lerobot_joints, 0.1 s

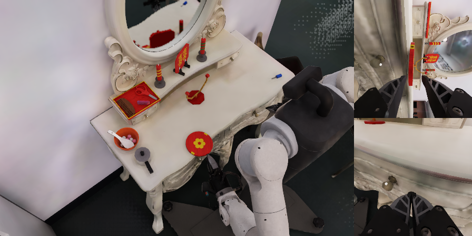R joints 29 41 -90 -109 32 -15 -2, 229 -280 73, 79 29 -54, 34 -94 0, 0. L joints -33 65 99 -101 -98 -1 -49, 204 167 146, 95 -33 1, -1 0 100, 31. Camera -124 614 1357, 41 -33 -85, -63 -77 0
{"right_j1.pos": 29.0, "right_j2.pos": 41.0, "right_j3.pos": -89.9, "right_j4.pos": -109.4, "right_j5.pos": 31.5, "right_j6.pos": -14.8, "right_j7.pos": -2.0, "right_grip.pos": 0, "left_j1.pos": -33.4, "left_j2.pos": 65.0, "left_j3.pos": 99.1, "left_j4.pos": -101.1, "left_j5.pos": -98.2, "left_j6.pos": -1.5, "left_j7.pos": -49.1, "left_grip.pos": 38}

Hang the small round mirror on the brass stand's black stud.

{"right_j1.pos": 29.0, "right_j2.pos": 41.0, "right_j3.pos": -89.9, "right_j4.pos": -109.4, "right_j5.pos": 31.5, "right_j6.pos": -14.8, "right_j7.pos": -2.0, "right_grip.pos": 0, "left_j1.pos": -34.6, "left_j2.pos": 65.3, "left_j3.pos": 99.5, "left_j4.pos": -100.9, "left_j5.pos": -98.2, "left_j6.pos": -1.3, "left_j7.pos": -48.0, "left_grip.pos": 37}
